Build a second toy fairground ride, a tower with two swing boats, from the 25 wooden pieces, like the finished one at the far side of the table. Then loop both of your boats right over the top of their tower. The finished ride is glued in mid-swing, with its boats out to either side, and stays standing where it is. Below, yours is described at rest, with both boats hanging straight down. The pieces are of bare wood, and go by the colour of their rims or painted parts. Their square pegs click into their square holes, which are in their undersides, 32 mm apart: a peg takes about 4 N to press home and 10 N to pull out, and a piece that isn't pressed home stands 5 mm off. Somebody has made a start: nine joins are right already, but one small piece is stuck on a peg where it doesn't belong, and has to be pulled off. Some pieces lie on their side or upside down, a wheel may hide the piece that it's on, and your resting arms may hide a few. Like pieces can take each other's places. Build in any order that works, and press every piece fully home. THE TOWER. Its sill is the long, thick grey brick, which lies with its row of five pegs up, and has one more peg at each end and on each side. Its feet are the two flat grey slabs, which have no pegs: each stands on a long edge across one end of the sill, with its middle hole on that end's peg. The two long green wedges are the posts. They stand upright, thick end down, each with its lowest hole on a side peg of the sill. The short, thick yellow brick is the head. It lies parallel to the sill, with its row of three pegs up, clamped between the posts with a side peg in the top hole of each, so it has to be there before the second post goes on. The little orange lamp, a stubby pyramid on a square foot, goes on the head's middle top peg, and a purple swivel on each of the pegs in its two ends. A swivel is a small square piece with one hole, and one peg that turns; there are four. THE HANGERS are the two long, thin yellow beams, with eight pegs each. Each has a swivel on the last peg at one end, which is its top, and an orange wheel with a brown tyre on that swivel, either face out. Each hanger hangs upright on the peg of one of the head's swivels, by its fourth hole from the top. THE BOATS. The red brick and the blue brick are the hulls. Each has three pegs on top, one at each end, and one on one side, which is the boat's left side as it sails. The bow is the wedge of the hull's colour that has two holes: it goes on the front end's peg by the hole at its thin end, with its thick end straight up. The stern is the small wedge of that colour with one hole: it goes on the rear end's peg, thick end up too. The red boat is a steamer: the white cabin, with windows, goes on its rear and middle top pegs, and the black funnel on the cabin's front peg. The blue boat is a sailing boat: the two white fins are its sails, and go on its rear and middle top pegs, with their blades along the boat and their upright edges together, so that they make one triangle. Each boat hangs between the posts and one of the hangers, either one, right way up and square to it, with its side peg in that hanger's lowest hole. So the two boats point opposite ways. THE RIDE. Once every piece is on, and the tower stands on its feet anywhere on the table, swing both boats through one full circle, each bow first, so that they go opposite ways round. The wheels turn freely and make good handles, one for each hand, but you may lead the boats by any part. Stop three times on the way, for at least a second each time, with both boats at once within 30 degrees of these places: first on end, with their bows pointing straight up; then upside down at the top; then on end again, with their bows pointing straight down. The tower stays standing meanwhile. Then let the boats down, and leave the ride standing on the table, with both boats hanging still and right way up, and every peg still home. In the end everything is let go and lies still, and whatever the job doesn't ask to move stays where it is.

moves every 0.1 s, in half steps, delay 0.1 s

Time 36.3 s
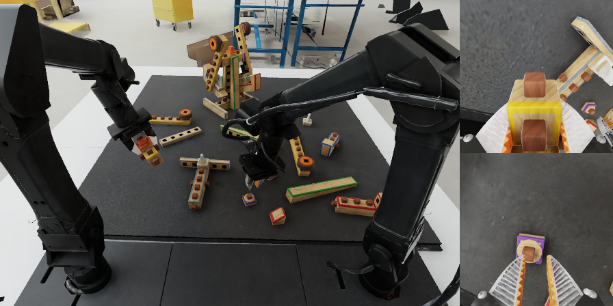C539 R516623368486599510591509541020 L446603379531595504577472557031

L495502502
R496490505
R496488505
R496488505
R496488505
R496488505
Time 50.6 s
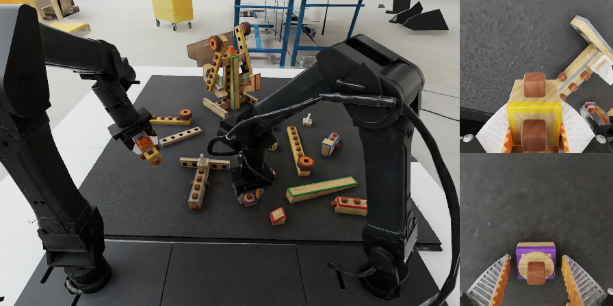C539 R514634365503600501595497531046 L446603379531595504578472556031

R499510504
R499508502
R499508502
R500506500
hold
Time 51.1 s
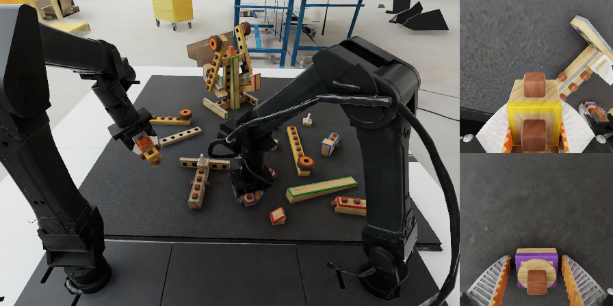C539 R514636365502600502595497531046 L446603379531595504578472556031

hold
hold
R502502501498500499474
R502502501498500499474
R500500500500500500486
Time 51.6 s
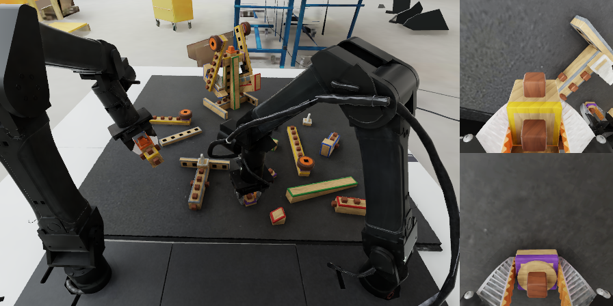C539 R514636365503600502595497531032 L446603379531595504578472556031

R500500500500500500490
R500500500500498500490
R500500500500500500490
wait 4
R500492500
R500484500
R500474500
R500464500
R500464500
R500464500
R497466503
R496466505
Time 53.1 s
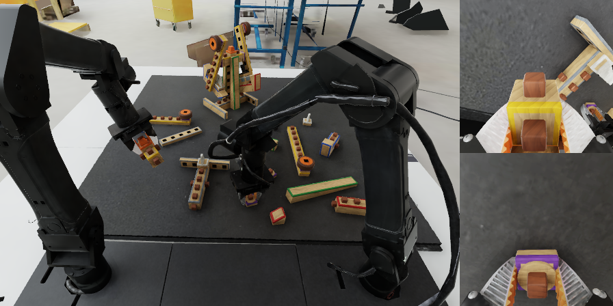C539 R515636365504600500595496531030 L446603379531595504578472556031

R495466507
R495466507
R495466507
R495466507
R495466507
R495468507
R496478505
R499490502
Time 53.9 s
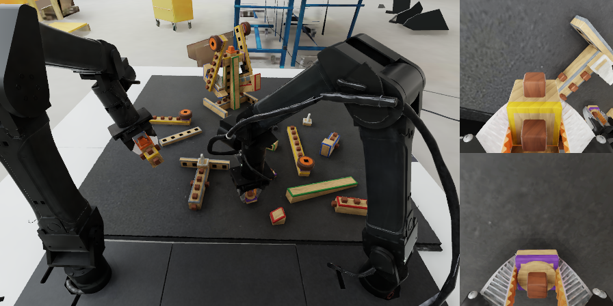C539 R514633365503600501595497531030 L446603379531595504578472556031

hold
hold
hold
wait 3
R497470503
R497440503501498503490
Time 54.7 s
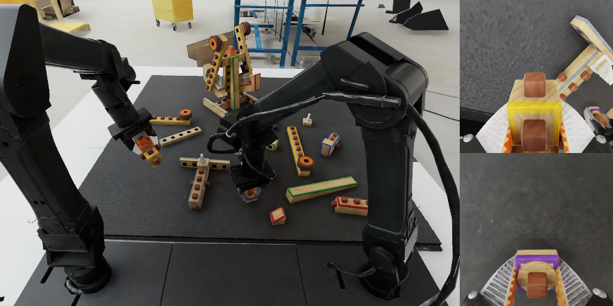C539 R514632365503600501595497531031 L446603379531595504578472556031

R497444503
R496450505507494516490
R498468506510488525490
R497482507511482532490 L529490492492496488490
R490492515515480538490 L556480483485490477490
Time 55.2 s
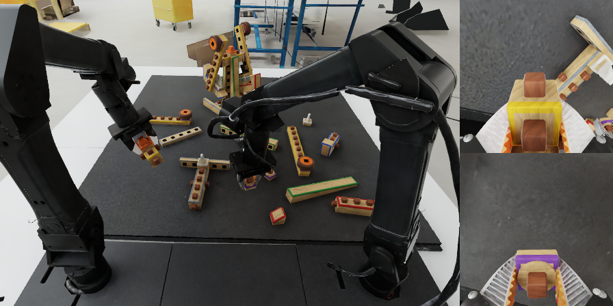C539 R514621367496600507594501534030 L446603379531595504578472557031

R479500516512482535490 L561478481484490475490
R472500517515480538490 L577468472477488470490
R469494520521478540490 L588460465471486465490
R472494517518480537490 L576460469473488470490
R469486520522478538490 L579452468469488469490
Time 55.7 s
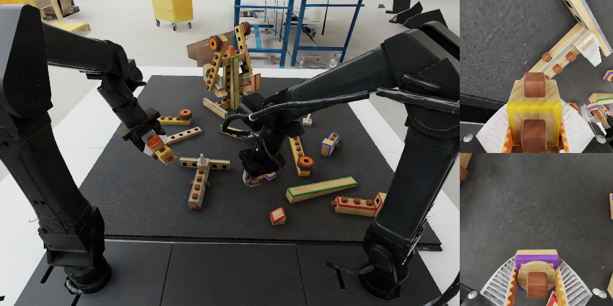C539 R515619369481597515590511543031 L456601376544590498569468564031

R466484521525476540490 L581446467466486466490
R472486517521480534490 L572452470470488471490
R472480517525478535490 L579450468464486471490
R471474521530476539490 L585446468458484471490
R476474517532476538490 L596462485454484476490
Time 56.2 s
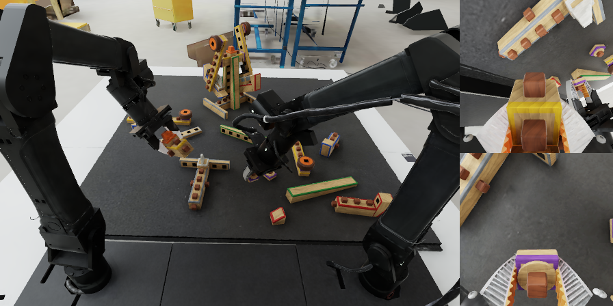C539 R515617371466591524583517554031 L467595372557581488559469574031

R476468519536474540490 L599482499451484483490
R469468518530478533490 L578490504459486491490
R472470517529480530490 L560510517470488499490
R473468513528480528490 L545524528481490505490
R479470509528480528490 L546542543487494512490
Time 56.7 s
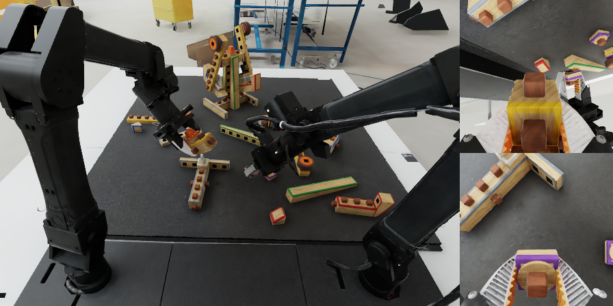C539 R515614373453582533575518564031 L481597373562574475552484584031

R479472509524482526490 L536536540494496510490
R479472509527482525490 L530544544501498513490
R480470507527482525490 L525548546507498516490
R481466504529480524490 L527560553508500518490
R481466505527482523490 L523552545506500517490
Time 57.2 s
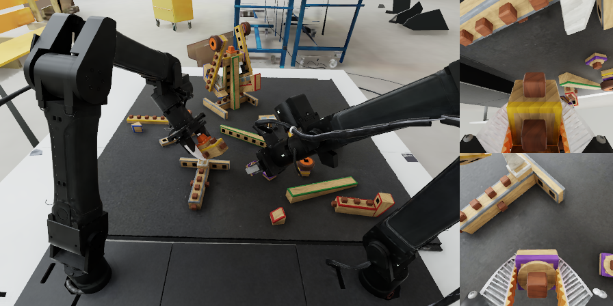C539 R515611373445574538569515571031 L485607380557578472551493586031

R481466505527482523490 L528544539507500516490
R483470504527482523490 L530534533509500514490
R484470502528484522490 L534530528508500514490
R482468502526484521490 L533528526508500512490
R481468504524484520490 L527524523506500511490
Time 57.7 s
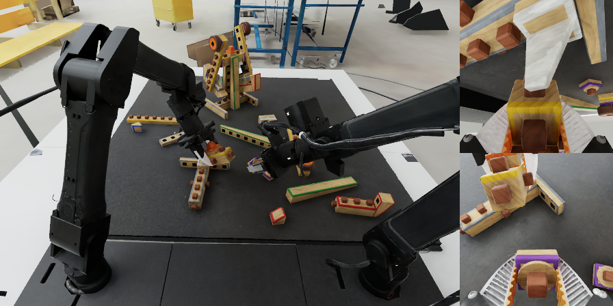C539 R516609373439567543565510576031 L489616385549583473552497586031

R481470504521486519490 L524518522507500509490
R482476502517488517490 L521510519506500507490
R477478504519486518490 L516504515505500504490
R474480507521486519490 L513500511
R469484509525484518490 L513500511
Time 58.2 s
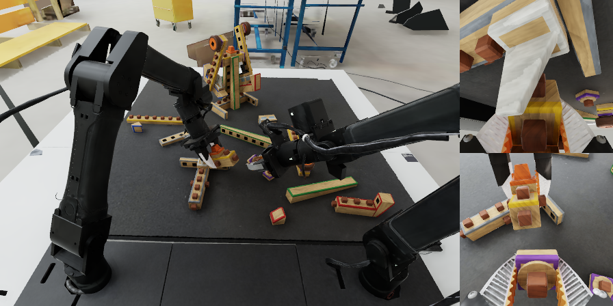C539 R515607374436561546562506578031 L491620386546585474551498586031

R469488509525484518490 L513498511
R471492504520486516490 L513498509
R476490501516488515490 L513498509
R478486500512488513490 L513498509
R482492497508490512490 L513498509
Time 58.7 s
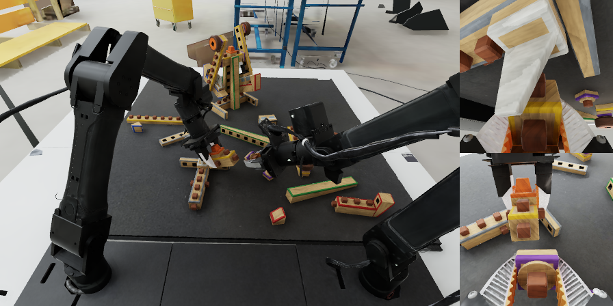C539 R514606376433555550560501580031 L491620386546585475551498586031

R483496494506490511490 L513498509
R483496494505490510490 L513498509
R483496494505490510490 L513498509
R484498492505490510490 L510500506
R484498492505490510490 L509500504
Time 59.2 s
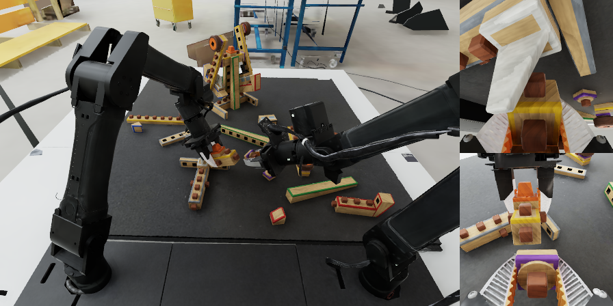C539 R514605376432554550560500580031 L492619387546585475551497586031

R484498492505490510490 L509500504
R484498492505490510490 L507500503
R484498492505490510490 L507500503
R485496494505490508490 L507500505
R487488499505494508490 L509500505
R490484505506496507490 L507500503
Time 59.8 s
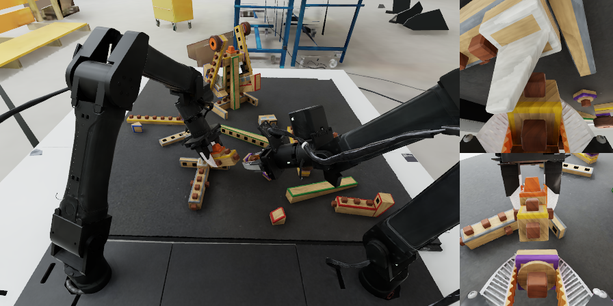C539 R513607375430553548557502582031 L492619387546585475551498586031

R493486506507498505490 L507500503
R494488504507498505490 L507500503
R493488506507498505490 L509500505
R496488505505498504490 L507500503
R496490505505500504490 L507500505
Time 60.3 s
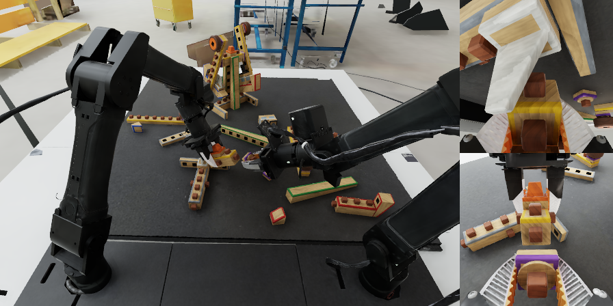C539 R512606375429552547556502583031 L492619387546585475551497586031

R496490505 L506500502
R496490505 L505500504
R496492505 L505500504
R498492506 L505500504
R498492506 L505500504
R496492505 L506500502
R496492505 L506500502
R496492505 L504500500
R498492506 L503502497501502503490
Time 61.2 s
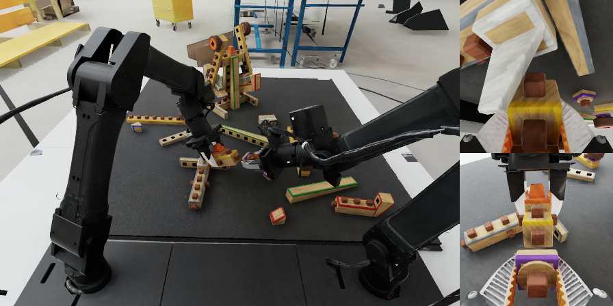C539 R512606375428552547556502583031 L492620387545586475552497586031

R496492505 L503502497
R499494504 L501502496
R499494504
R499496502
R499496504
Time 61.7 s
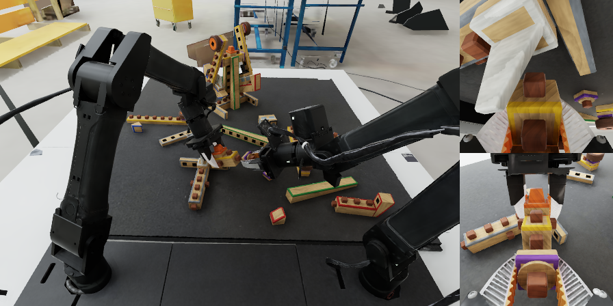C539 R512606375428551548556502583031 L493620387544586476552497585031

R499496504
R499496504
R499494504
R499496504
R499496502
R499496502
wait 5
R492496503501500498490
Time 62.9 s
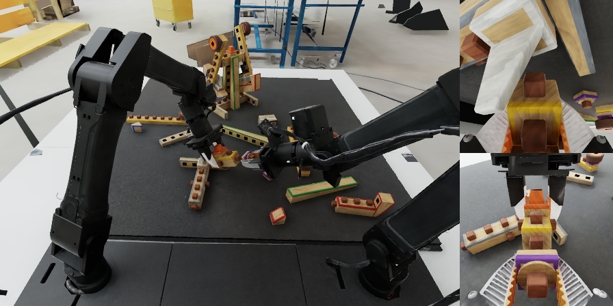C539 R512605375428550548556501583031 L493620387544586476552497585031

R487496506501500496490
R484500509
R485502516
R487496523503504497490
R485490528507504498490
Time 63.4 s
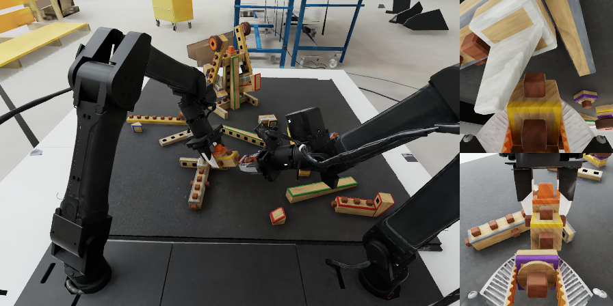C539 R510608373428552545554503584031 L493620387544586476552497585031

R482486530508504501490
R487486529508506501490
R490484526508506501490
R492480527508506501490
R493480525506506500490
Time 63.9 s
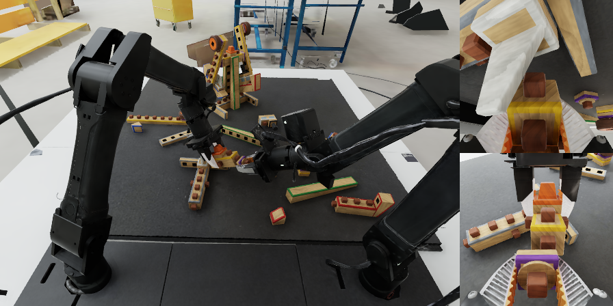C539 R508609374427552544553502585031 L493620387544586475552498585031

R495482524506506500490
R496482522506506500490
R496484522506506500490
R496484522506506500490
R496484522504506500490
R497486520504506500490
R497486520504506500490
R497486520504506500490
R497486520504506500490
R497486520504506500490
R497490518504506500490
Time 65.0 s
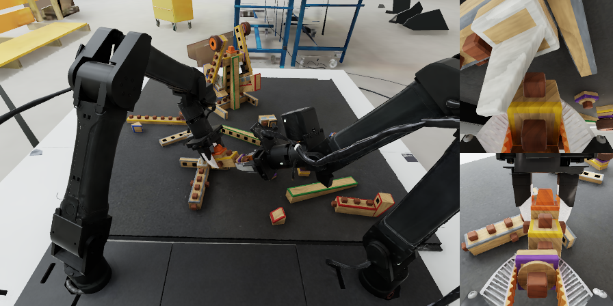C539 R508608375427551546554501584031 L493620387544586475552498585031

R498496510
R500500504
hold
hold
hold
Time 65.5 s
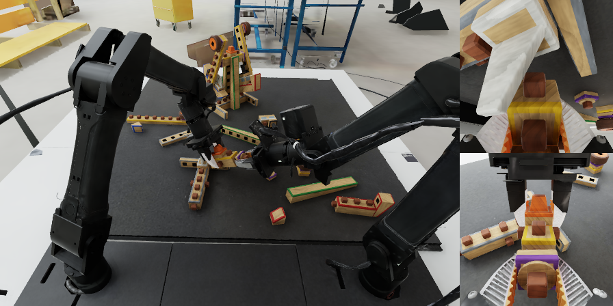C539 R508607377428551548555500583031 L493620387544586475552498585031

R499500502 L503498499499500497490
R497502503 L505496498
R495504502498500499490 L508494495498502495490
R495504502 L511492494498502495490
R495500502 L510492495498502495490
R495498502 L511492494498502495490
R495498502 L511490494496502494490
R497498501 L511490494496502494490
R497498503 L511490494496502494490
R497498501 L511490494496502494490
R497498501 L511490494496502494490
R497498501 L511490494496502494490
R497498501 L511490494496500494490
R497498501 L511490494496500494490
R497498501 L511490494496500494490
R497498501 L511492494496502494490
R497498501 L511492494496502494490
R497498501 L511492494496500494490
R495488509504500501490 L516488491495502492490
R494480515507502505490 L520486486493502491490
R493474519510502506490 L524484483494502489490
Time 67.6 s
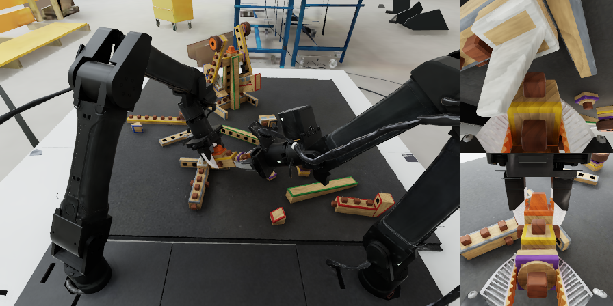C539 R507608377429552548556500583031 L493620387544586475552498585031

R495478513509502505490 L520484486493502491490
R496474516510502506490 L516488487494502493490
R495468519512502507490 L517486483495502492490
R494464521514504508490 L520484482493504491490
R494460526518504509490 L521484480493504491490
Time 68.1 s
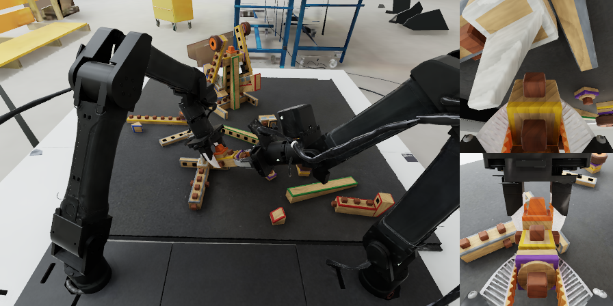C539 R507607378429551548556500583031 L494619386546585475552497585031

R494456528520504510490 L523482479491504490490
R494456528520504510490 L521482478493504491490
R494456528518504509490 L521484480493504491490
R494456526518504509490 L519486479492504493490
R494456526518504509490 L519486479492504493490
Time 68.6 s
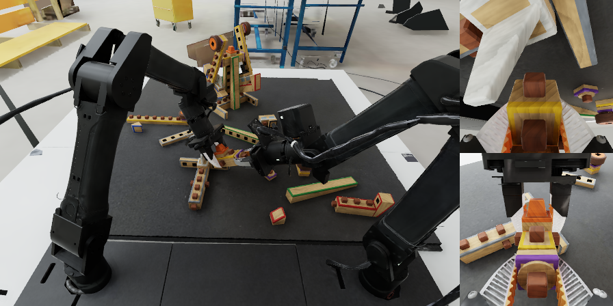C539 R507607378429551549556500583031 L494619386547584474552497585031

R494456526518504509490 L519486479492504493490
R494458526518504509490 L519486479492504493490
R494458526518504509490 L519484479492504493490
R494456526518504509490 L519486479492504493490
R495470518513502505490 L524476477492504488490
R496482511510500502490 L529468475491502486490
R496490505506498500490 L533464474489502485490
R498490506 L534464472489502485490
R497498501503498497490 L537460471489502483490
R499504497501498496490 L537456471488502480490
R498508493500496496490 L539452470488502480490
R499512491498496495490 L542450469487502478490
R501518487496494494490 L544446470487502478490
R501524485495494492490 L545442468486502475490
R502524484493494491490 L545442468486502475490
R501524485495494492490 L546442469486502475490
